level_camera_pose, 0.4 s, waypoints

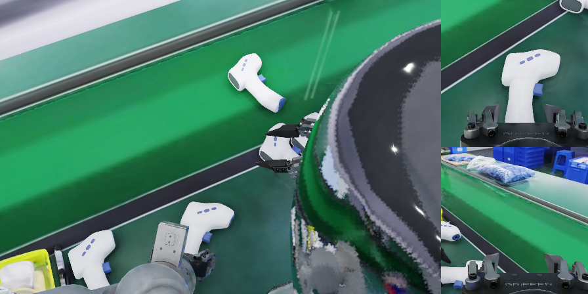R 78 808 515, -86 44 27, 30 0 95, 61. L -55 938 389, 11 80 59, 98 3 -22, 61. Camera 971, 0 84 54, 100 0 0
R519702379414544527530500595061 L486734347511580559598503478061

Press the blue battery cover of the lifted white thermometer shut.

R520702379414544527530500595062 L487726346512580559598502478062
